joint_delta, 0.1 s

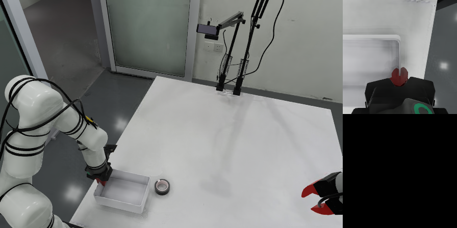R joints -17 28 126 1 26 67, 199 -58 81, 0 0 -100, -10 100 0, 2. Camera -168 -396 805, 70 21 -68, 31 -95 3

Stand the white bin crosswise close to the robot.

R497501532501467564498
